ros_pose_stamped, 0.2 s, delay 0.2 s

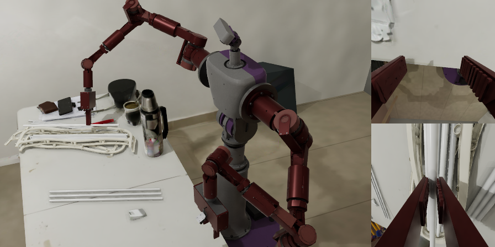R 554 -504 102, 23 41 -88, -39 -79 -47, 9. L 366 405 129, -7 -3 -100, 0 -100 3, 66. Base. Head -20 54. Camera 916 1259 1279, -38 -73 -56, -89 46 0
right_pose: {position: {x: 0.5540, y: -0.5043, z: 0.1019}, orientation: {x: -0.945, y: 0.222, z: -0.065, w: 0.233}}
right_gripper: {position: 0.0085}
left_pose: {position: {x: 0.3665, y: 0.4047, z: 0.1288}, orientation: {x: 0.999, y: 0.002, z: -0.036, w: 0.013}}
left_gripper: {position: 0.0660}
base: {forward: 0.0000, left: 0.0000, turn_left: 0.000}
head: {pan: -0.341, tilt: 0.942}

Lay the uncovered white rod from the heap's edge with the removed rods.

right_pose: {position: {x: 0.5764, y: -0.4737, z: 0.1054}, orientation: {x: -0.950, y: 0.225, z: -0.055, w: 0.209}}
right_gripper: {position: 0.0025}
left_pose: {position: {x: 0.3667, y: 0.4045, z: 0.1288}, orientation: {x: 0.999, y: 0.001, z: -0.037, w: 0.012}}
left_gripper: {position: 0.0661}
base: {forward: 0.0000, left: 0.0000, turn_left: -0.001}
head: {pan: -0.340, tilt: 0.941}
